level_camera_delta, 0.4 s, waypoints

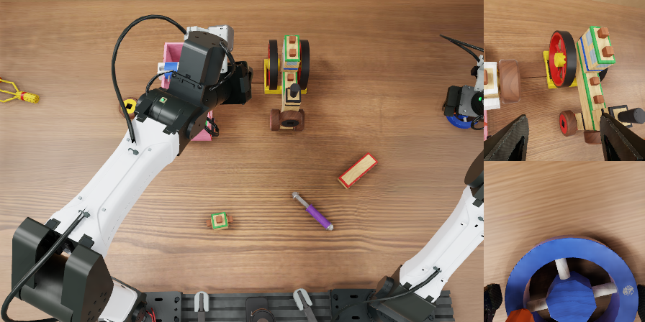R 524 889 423, 4 96 26, 98 1 -20, 91. L -14 675 399, 38 65 66, 92 -37 -16, 50. Camera 905, -1 95 32, 100 1 0

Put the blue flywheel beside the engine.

R498500501500499499501 L500500500500500500501
